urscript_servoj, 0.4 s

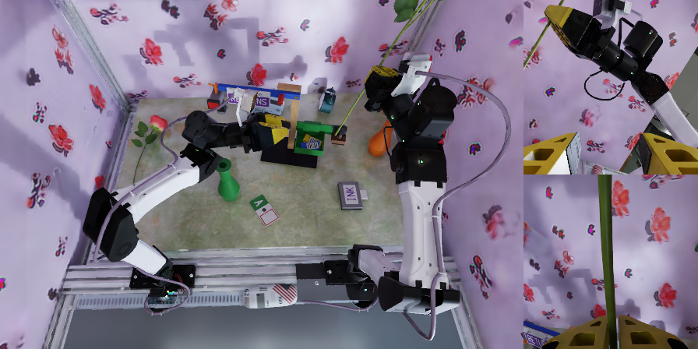R joints -5 59 80 -16 -20 11, 327 -278 507, 96 25 8, 26 -95 -14, 4. L joints -42 88 70 45 53 -53, 231 -71 436, -12 -96 27, -84 24 49, 39. Camera -188 -22 942, 51 1 -86, -2 -100 -2
servoj([-0.0936, 1.0284, 1.3994, -0.2763, -0.3571, 0.1835]) # right
rq_move(244) # right
servoj([-0.7330, 1.5343, 1.2170, 0.7919, 0.9267, -0.9221]) # left
rq_move(147) # left

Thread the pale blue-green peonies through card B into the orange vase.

servoj([-0.1794, 1.1729, 1.5285, -0.2903, -0.2245, 0.0956]) # right
rq_move(255) # right
servoj([-0.7985, 1.6936, 1.3529, 0.7035, 0.7312, -0.9048]) # left
rq_move(144) # left
